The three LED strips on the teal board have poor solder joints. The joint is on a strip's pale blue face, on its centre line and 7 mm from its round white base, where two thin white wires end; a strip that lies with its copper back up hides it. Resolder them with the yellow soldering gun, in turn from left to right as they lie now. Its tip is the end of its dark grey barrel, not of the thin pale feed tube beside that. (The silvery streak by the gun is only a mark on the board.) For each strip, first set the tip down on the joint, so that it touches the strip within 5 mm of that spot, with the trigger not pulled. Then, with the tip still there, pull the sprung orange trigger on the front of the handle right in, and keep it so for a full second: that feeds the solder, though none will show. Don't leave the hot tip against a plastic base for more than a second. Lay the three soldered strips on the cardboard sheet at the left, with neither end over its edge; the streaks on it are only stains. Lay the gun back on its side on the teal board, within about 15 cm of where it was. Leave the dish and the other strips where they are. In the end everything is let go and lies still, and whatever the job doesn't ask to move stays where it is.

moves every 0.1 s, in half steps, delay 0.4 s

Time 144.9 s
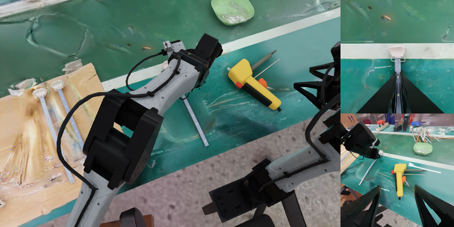C566 R585632335438553558572508569070 L507672360476583551592502539009

L498436499
L488412501
L480400503506498497492
L443412493506498497492
L415416490509498496492
L382436475506498497492
L365462464
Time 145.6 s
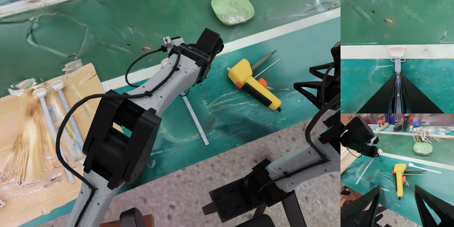C566 R585632335438553558572508569070 L505667358474584548592506539009

L363482456496500503492
L366488455
L372486456497502501492
L372484456
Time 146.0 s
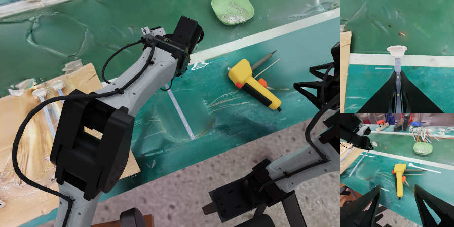C566 R585632335438553558572508569070 L488658358475582551590500543009

L374484457
L374486455497506501492
L395502459497506501492
L414514462497508501492
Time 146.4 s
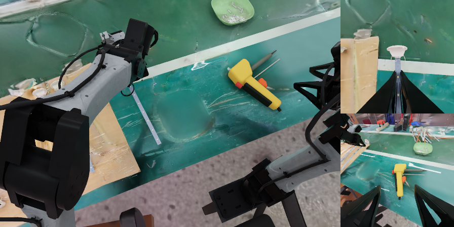C566 R585632335438553558572508569070 L464658353473583550589501546009

L457544471498508499492
L485564477496510498492
L506564480496508498492
L509564478492506498492
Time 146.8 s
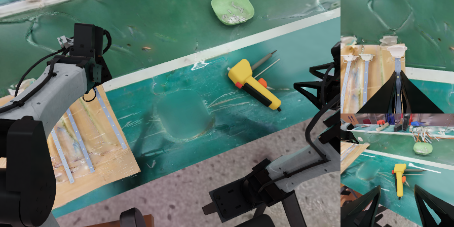C566 R585632335438553558572508569070 L442658349472582549588501548009

L507554474489504499492
L506536476491502500492
L504522479494502499536
L505520482494502499535
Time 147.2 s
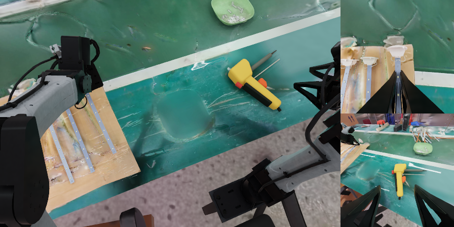C566 R585632335438553558572508569070 L440665349473581553589500546009

L504520479494502499522
L504520479494500499500
L504520479494500499500
L504520479494500499500
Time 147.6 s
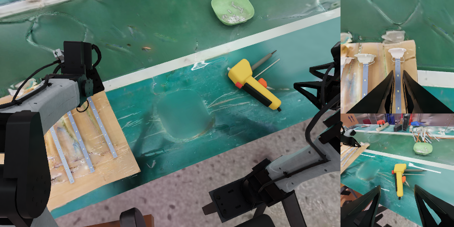C566 R585632335438553558572508569070 L440667348474581552589500545043

L504520479494500499500
L504520479494500499500
L507478479
L511432479
L515392479
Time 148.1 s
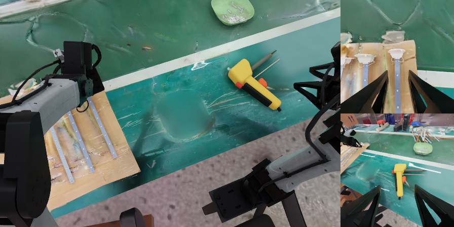C566 R585632335438553558572508569070 L440667348474582551589501545043

L517354493514500498500
L528354481521500499500
L536372460519500498500
L545396431514498498500
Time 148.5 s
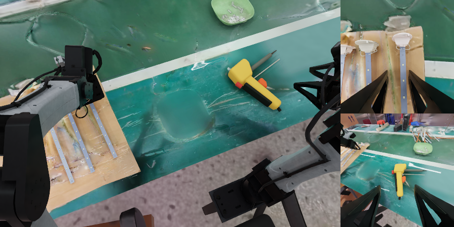C566 R585632335438553558572508569070 L440667340474587542589506545043

L543422408509496500500
L540438401505494503500
L533438405505492503500
L522448428508492502500
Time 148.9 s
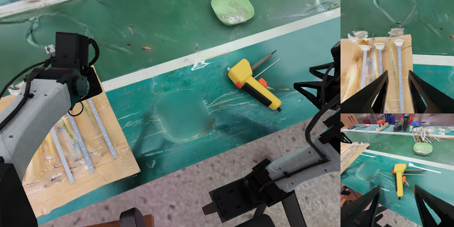C566 R585632335438553558572508569070 L446648334476584548590501543043

L512460450508492502500
L501476471505492503500
L498488483504492502500
L497490489504494502500
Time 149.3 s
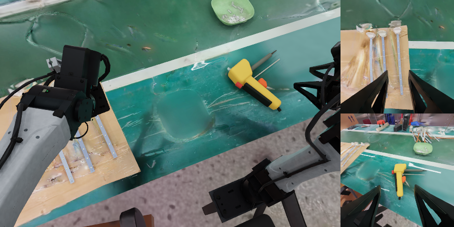C566 R585632335438553558572508569070 L453639318477584548591501542043

L497490489503496504500
L496490491503496504500
L496490491
L496490491
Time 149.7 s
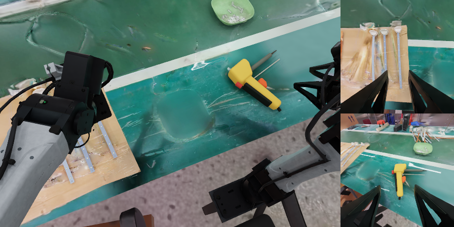C566 R585632335438553558572508569070 L454637316476584549590501544043

L496490491
L496490491
L496490491
L497490494
L498492495
L499498497
hold
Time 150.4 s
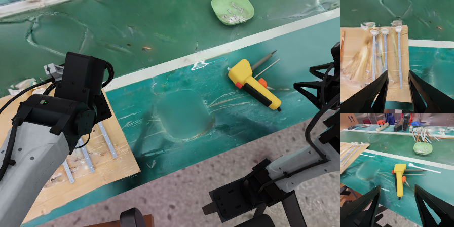C566 R585632335438553558572508569070 L453637315475584549590501544043

hold
hold
hold
hold
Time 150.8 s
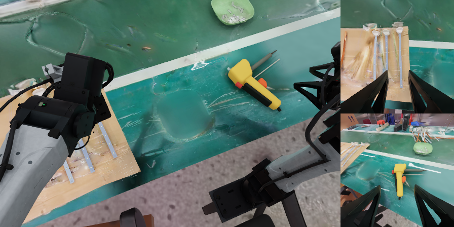C566 R585632335438553558572508569070 L453636315474583549589502545043

hold
hold
hold
hold
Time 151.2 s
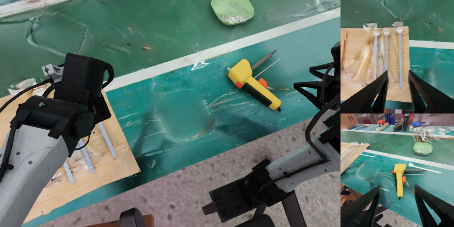C566 R585632335438553558572508569070 L453636315474583549589502545043

hold
hold
hold
hold
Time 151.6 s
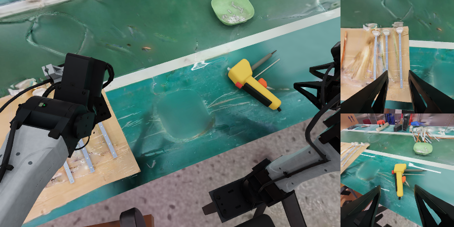C566 R585632335438553558572508569070 L453636315474583549589502545043

done
